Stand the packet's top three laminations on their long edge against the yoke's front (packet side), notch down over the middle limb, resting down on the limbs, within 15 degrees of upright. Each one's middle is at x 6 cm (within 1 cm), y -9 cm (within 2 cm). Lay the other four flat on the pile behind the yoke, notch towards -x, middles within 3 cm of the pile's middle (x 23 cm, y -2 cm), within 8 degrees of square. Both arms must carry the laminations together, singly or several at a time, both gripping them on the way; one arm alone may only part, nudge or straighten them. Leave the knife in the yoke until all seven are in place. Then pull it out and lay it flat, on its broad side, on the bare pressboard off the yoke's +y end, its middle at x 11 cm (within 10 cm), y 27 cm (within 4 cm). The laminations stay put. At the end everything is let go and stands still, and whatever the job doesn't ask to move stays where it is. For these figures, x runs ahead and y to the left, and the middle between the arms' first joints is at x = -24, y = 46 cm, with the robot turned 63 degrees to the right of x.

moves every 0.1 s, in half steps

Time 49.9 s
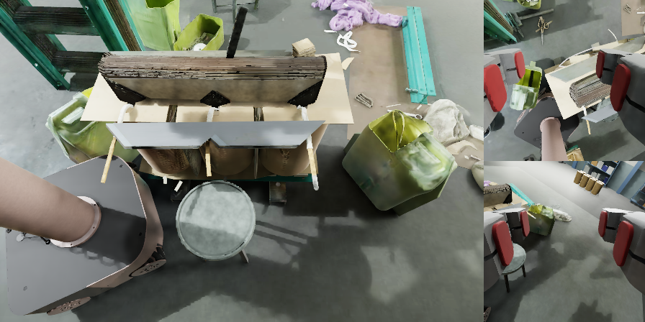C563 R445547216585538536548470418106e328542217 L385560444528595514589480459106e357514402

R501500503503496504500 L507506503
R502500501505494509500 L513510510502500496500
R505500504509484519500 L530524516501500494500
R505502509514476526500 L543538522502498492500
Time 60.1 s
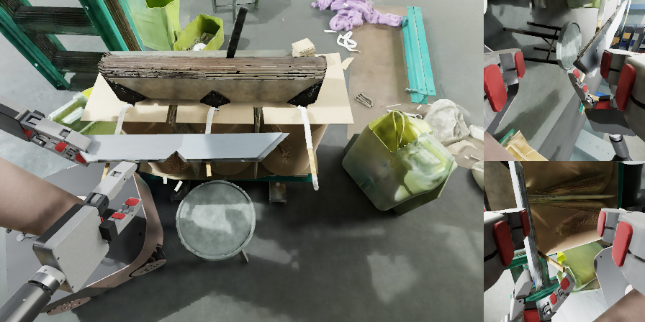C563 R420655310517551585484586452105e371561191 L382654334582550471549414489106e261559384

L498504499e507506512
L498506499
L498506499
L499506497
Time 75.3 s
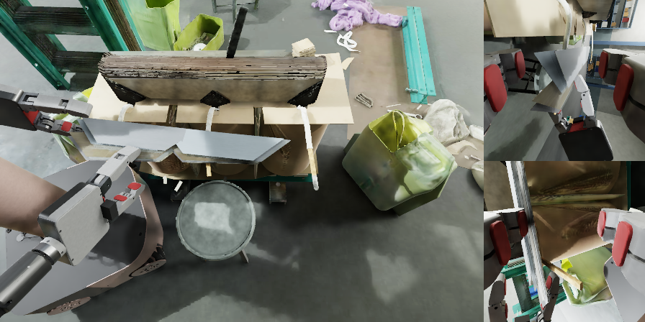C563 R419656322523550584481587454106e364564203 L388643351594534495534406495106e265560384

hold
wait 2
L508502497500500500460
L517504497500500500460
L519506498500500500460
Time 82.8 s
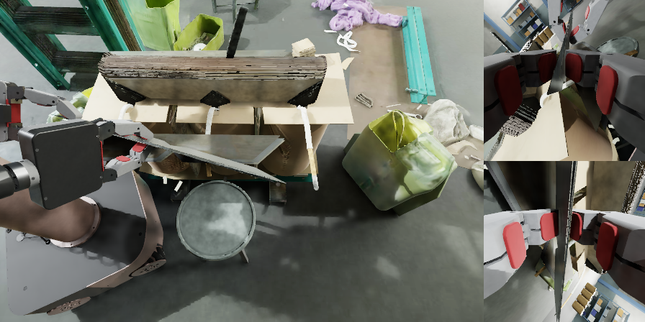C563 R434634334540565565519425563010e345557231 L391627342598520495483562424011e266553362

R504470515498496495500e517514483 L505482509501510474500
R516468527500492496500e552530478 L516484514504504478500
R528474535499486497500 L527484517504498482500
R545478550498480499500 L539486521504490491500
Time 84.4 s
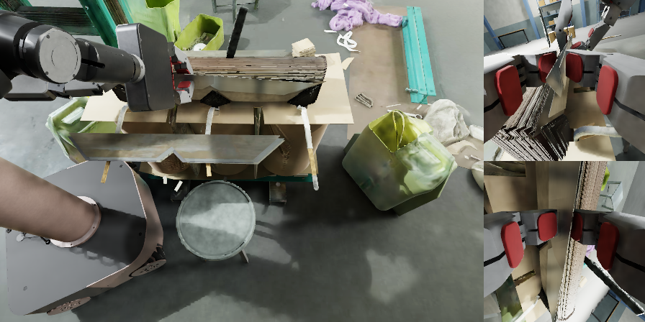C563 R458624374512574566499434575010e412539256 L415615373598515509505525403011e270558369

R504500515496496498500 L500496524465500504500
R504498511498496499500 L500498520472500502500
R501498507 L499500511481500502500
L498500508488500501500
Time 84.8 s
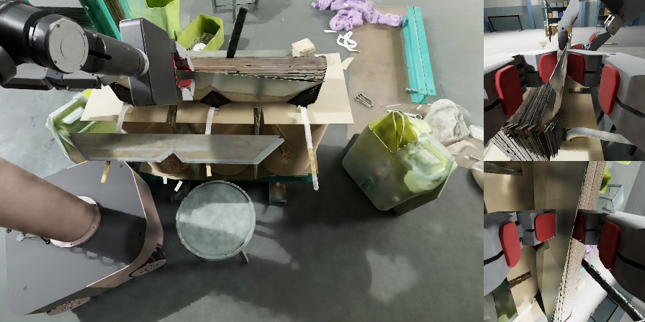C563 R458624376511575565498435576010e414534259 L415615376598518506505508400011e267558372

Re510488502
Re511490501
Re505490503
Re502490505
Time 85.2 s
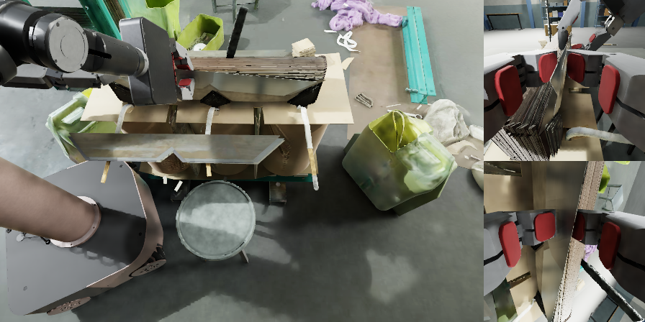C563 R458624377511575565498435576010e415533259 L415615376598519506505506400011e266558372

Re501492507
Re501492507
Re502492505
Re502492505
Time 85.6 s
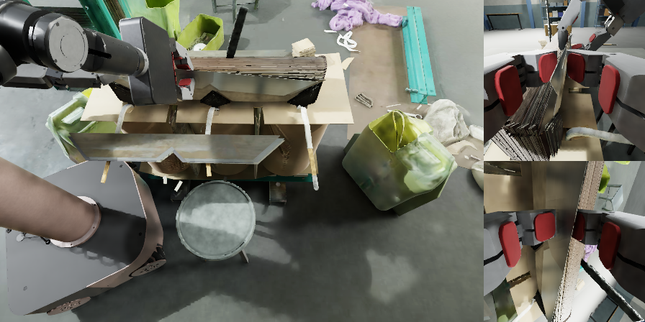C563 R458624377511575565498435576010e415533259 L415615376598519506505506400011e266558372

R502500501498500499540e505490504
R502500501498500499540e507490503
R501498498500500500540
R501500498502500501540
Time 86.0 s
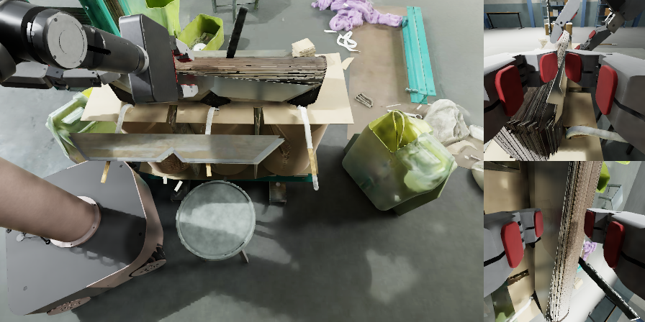C563 R459623377511575565496434575076e416533258 L415615376598519506505506400011e266558372

R500494504507498499538
R500492504510498498521 L501502498
R498490504514500498506 L501506498
R497488505516500499500 L500506500
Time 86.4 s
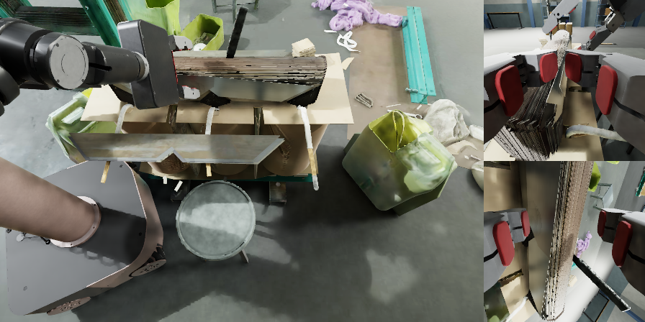C563 R459621378512570571495429571105e416538254 L415616376598519506505506400011e266558372

R496490505516498499500e504528462 L500508500
R497490505514498498500e505522465 L501508498
R498492504512498499500 L501506498
R496496505509498500500 L500506500
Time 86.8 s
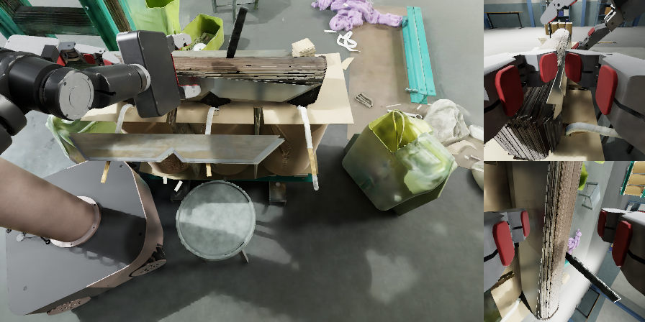C563 R459618380512561579493422562106e416543248 L415618376598519506505506400011e267558373

R497498505
R496502505
R496502505
R495500506
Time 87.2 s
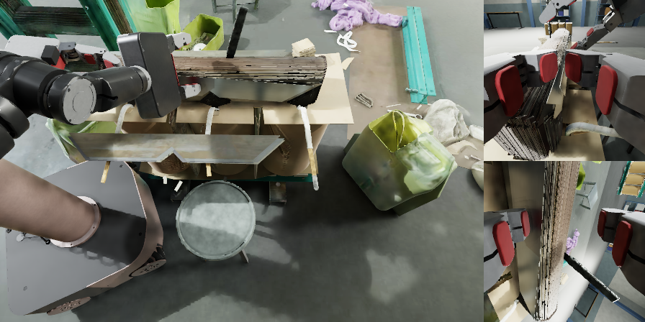C563 R459618380512560579493421561106e416543248 L415618376598519506505506400011e267558374

R496500505
R497500501
hold
R496500500
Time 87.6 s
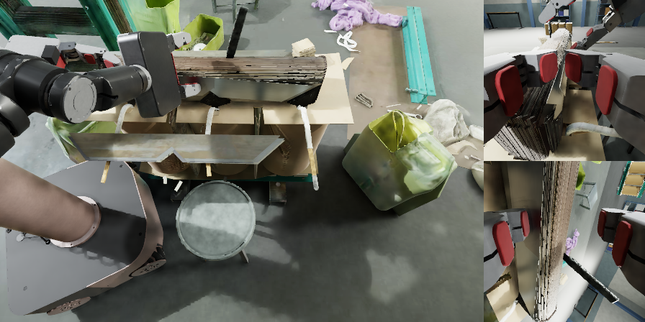C563 R459618381512560579493421561106e416543248 L415618376598519506505506400011e267558374

R495500502
hold
hold
hold
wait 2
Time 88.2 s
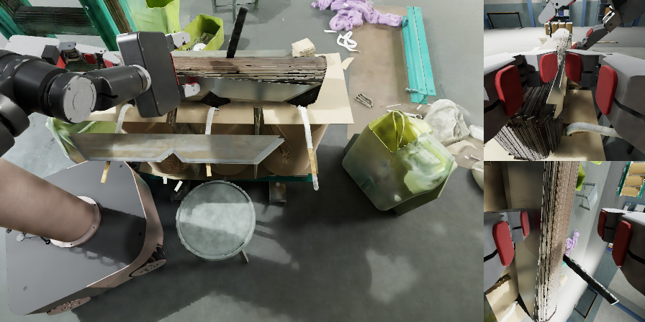C563 R459618381512560579493421561106e416543248 L415618376598519506505506400011e267558374

L501500498500500500521
L500500500500500500521
R500500500 L500500500500500500506
R501502498 L500502500
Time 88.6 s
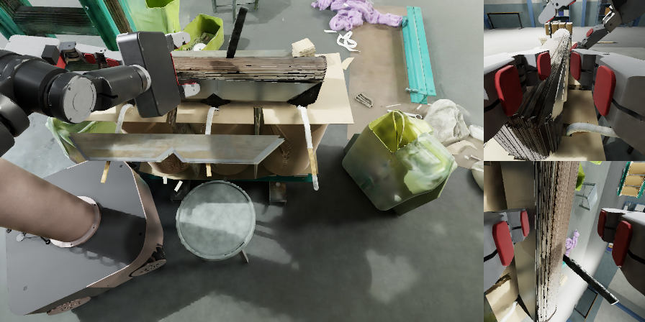C563 R459618381512559580493421560106e416543248 L415618376598519506505506400028e267558374

R501504498 L495502497
R501506498 L490500498
R498506499 L477494498
R498506499 L462490496
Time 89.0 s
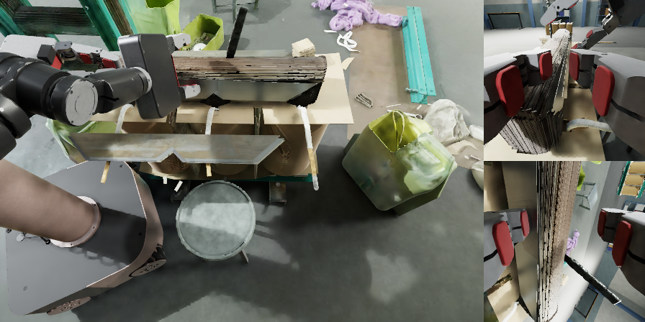C563 R459619381512559580493421560106e416543248 L411617376598519507505506400027e264557374

R501506498 L451488492
R501504498 L443486489500500500506
R500504500 L442488482
L443490475
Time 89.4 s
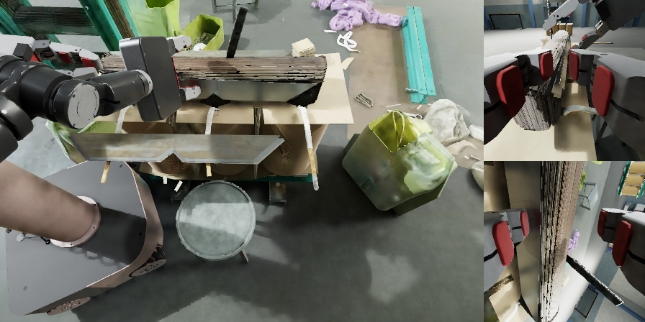C563 R459621381512560579493421560106e416543248 L400614374598519507506506400028e256553373

L454492476
L464496479501500503505
L482498487e488488488
L494500495
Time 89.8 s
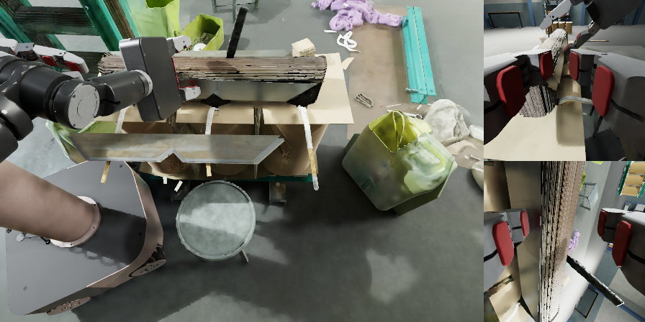C563 R459621381512560579493421560106e416543249 L393613370598520507505507400028e251549372

hold
L500500500500500500506
hold
hold
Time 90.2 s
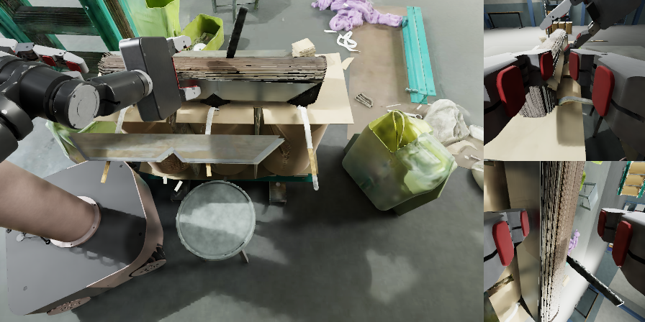C563 R459621381512560579493421560106e416543249 L394613370598520507505507400027e251549372

hold
L500500500500500500505
hold
hold
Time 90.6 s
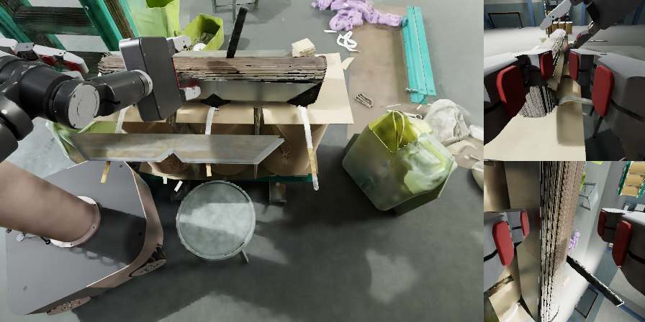C563 R459621381512560579493421560106e416543249 L394613370598520507505507400027e251549372

hold
hold
hold
hold
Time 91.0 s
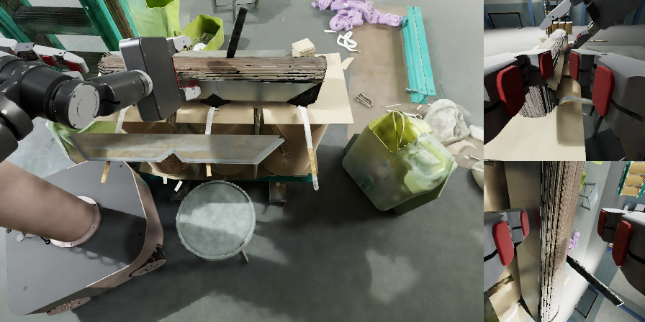C563 R459621381512560579493421560106e416543249 L394613370598520507505507400030e251549372

hold
L500500500501500498505
hold
hold
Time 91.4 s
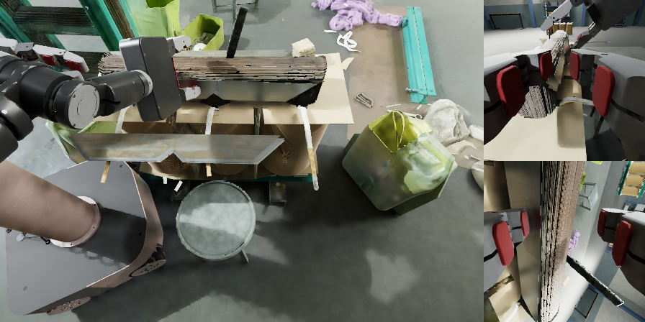C563 R459621381512560579493421560106e416543249 L394613370598519507506507400028e251549372

hold
hold
hold
hold
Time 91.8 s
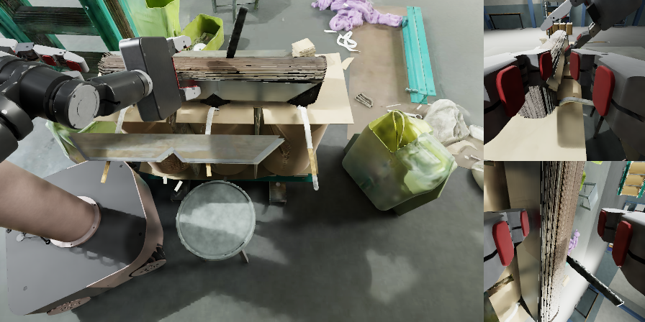C563 R459621381512560579493421560106e416543249 L394613370598519507506507400031e251549372

hold
hold
hold
hold
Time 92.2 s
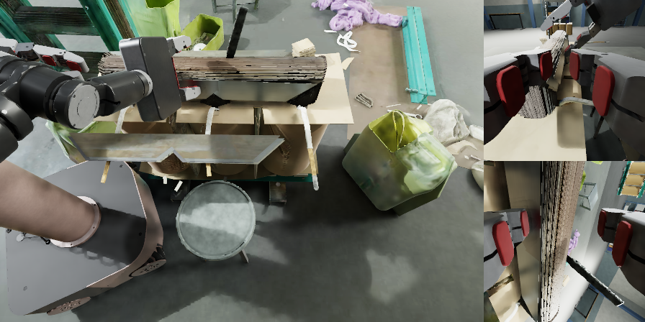C563 R459621381512560579493421560106e416543249 L394613370598519507506507400028e251549372

hold
L499500502500500500505
hold
hold
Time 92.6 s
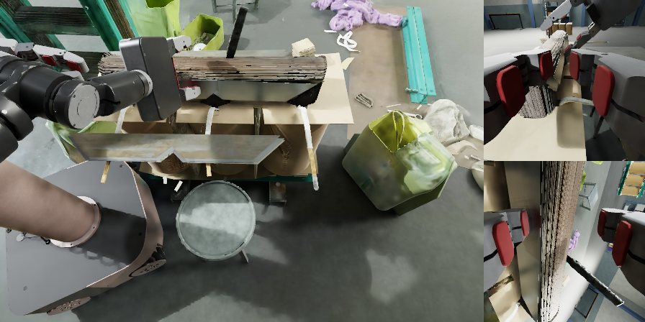C563 R459621381512560579493421560106e416543249 L394613370598519507506507400028e251549372

hold
hold
hold
hold
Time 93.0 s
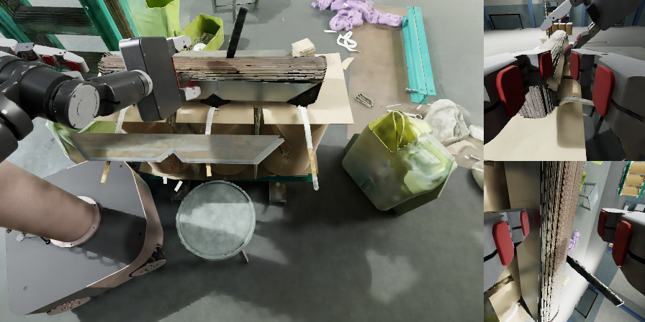C563 R459621381512560579493421560106e416543249 L394613370598519507506507400029e251549372

hold
hold
hold
hold
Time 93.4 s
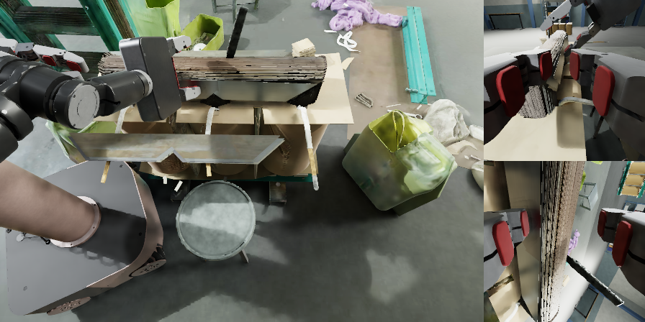C563 R459621381512560579493421560106e416543249 L394613370598519507506507400031e251549372

hold
hold
hold
hold
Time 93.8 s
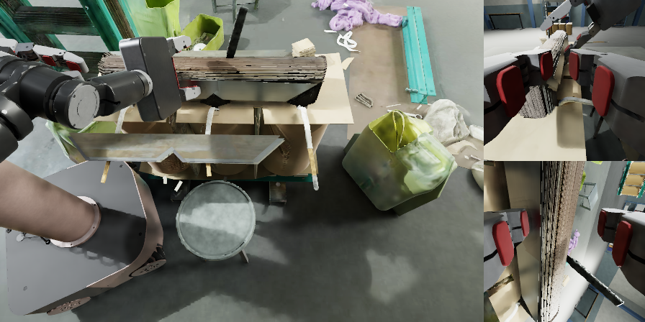C563 R459621381512560579493421560106e416543249 L394613370598519507506507400027e251549372

hold
L500500500500500500505
hold
hold
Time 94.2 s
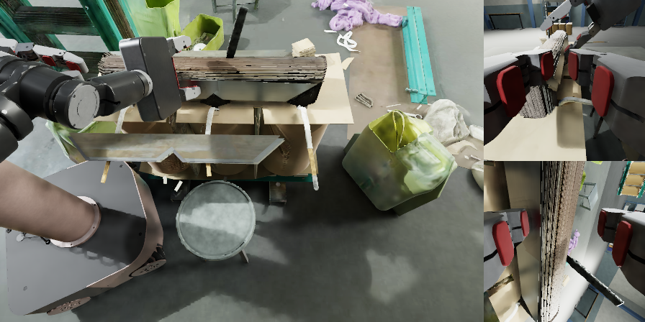C563 R459621381512560579493421560106e416543249 L394613370598519507506507400027e251549372

hold
hold
hold
hold
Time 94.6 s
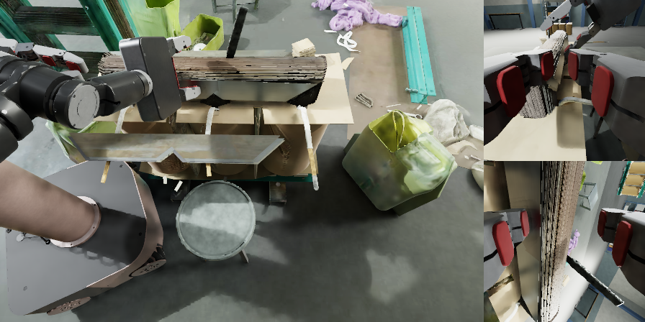C563 R459621381512560579493421560106e416543249 L394613370598519507506507400027e251549372

hold
hold
hold
hold
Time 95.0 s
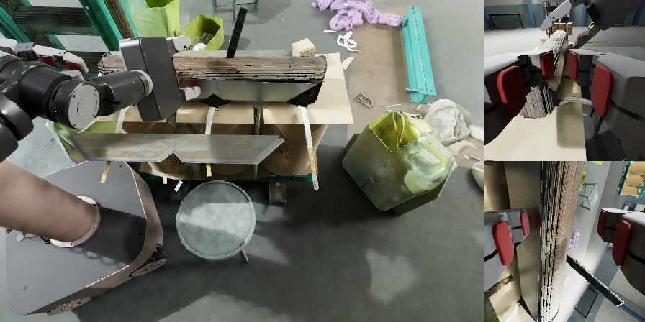C563 R459621381512560579493421560106e416543249 L394613370598519507506507400028e251549372

L500500500500500500505
hold
hold
hold
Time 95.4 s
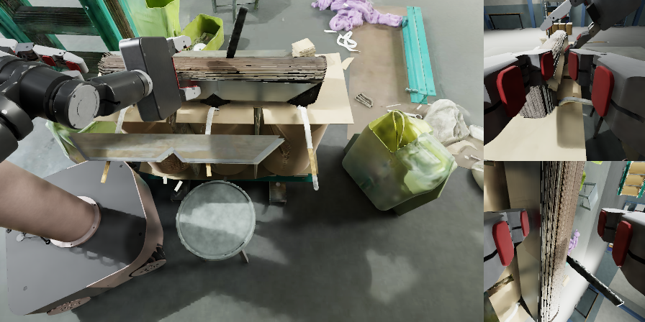C563 R459621381512560579493421560106e416543249 L394613370598519507506507400028e251549372

hold
hold
hold
hold
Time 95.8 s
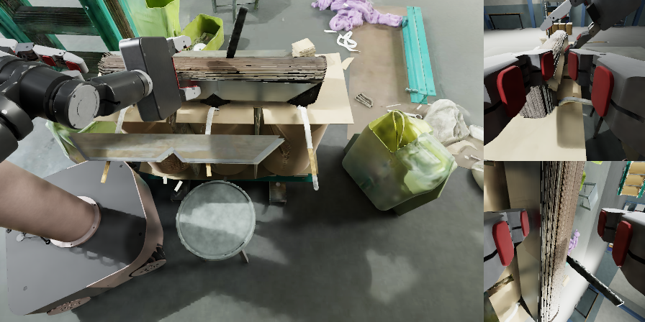C563 R459621381512560579493421560106e416543249 L394613370598519507506507400029e251549372

hold
hold
hold
hold
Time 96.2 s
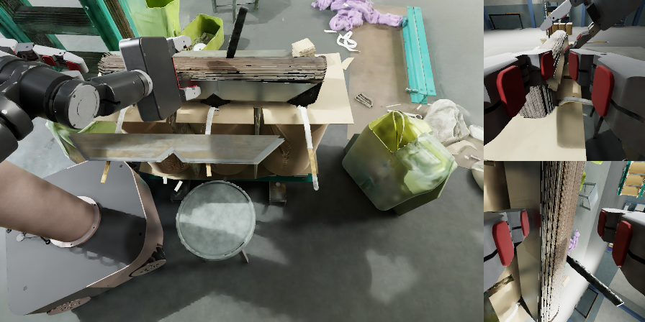C563 R459621381512560579493421560106e416543249 L394613370598519507506507400027e251549372

L500500500500500500505
hold
hold
hold
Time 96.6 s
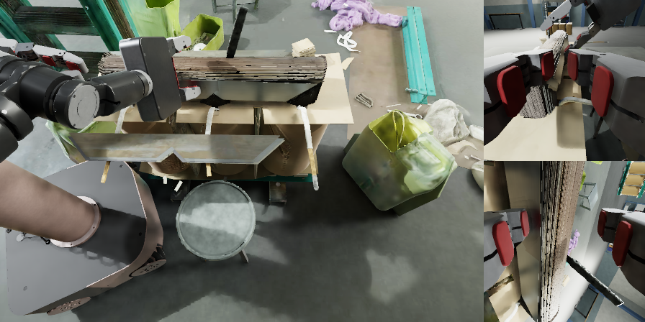C563 R459621381512560579493421560106e416543249 L394613370598519507506507400029e251549372

L500500500500500500506
hold
hold
hold
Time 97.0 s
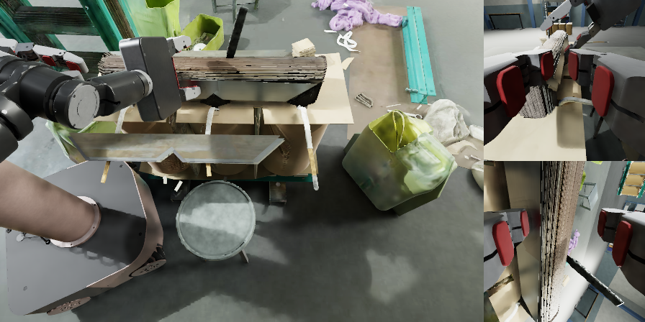C563 R459621381512560579493421560106e416543249 L394613370598519507506507400030e251549372

hold
hold
hold
hold
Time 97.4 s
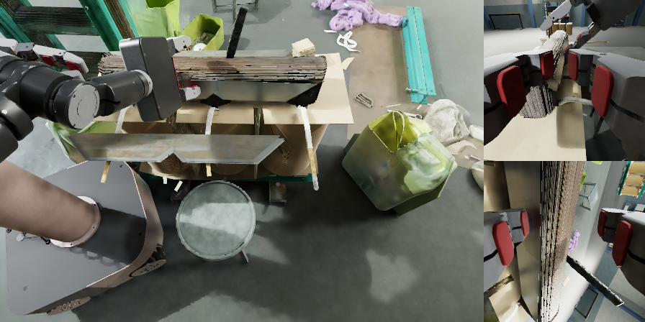C563 R459621381512560579493421560106e416543249 L394613370598519507506507400026e251549372

L500500500499500502505
hold
hold
hold
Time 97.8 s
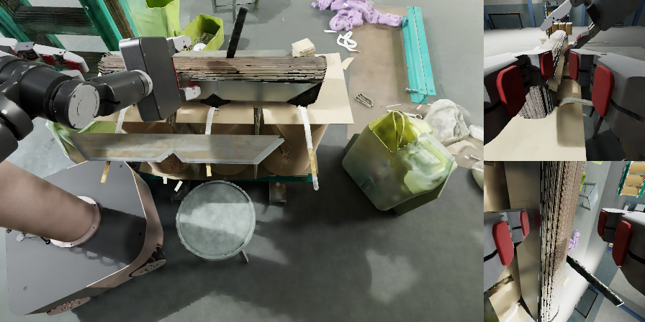C563 R459621381512560579493421560106e416543249 L394612370598519507506507400030e251549372

hold
hold
hold
hold
